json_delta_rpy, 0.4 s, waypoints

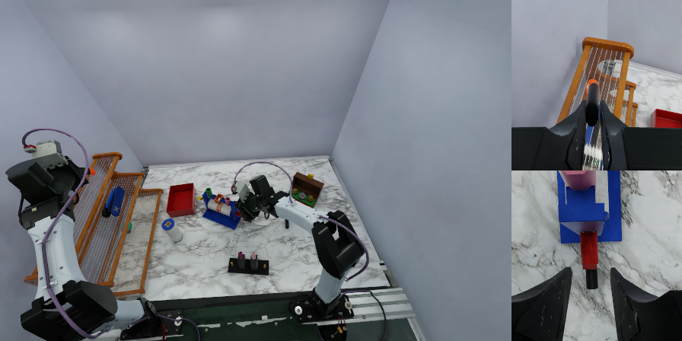R 357 -43 107, 37 64 -68, 87 -49 1, 41. L 397 501 385, 94 31 -18, 31 -95 1, 12. Camera -111 -68 879, 67 -4 -74, -8 -100 -2

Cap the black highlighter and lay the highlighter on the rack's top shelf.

{"right": {"position": {"x": -4.1, "y": -4.5, "z": -6.5}, "rotation": {"roll": -2.2, "pitch": 1.4, "yaw": 1.1}, "grip": 0.49}, "left": {"position": {"x": 8.8, "y": 9.3, "z": -8.0}, "rotation": {"roll": 1.3, "pitch": -1.9, "yaw": -1.1}, "grip": 0.00}}
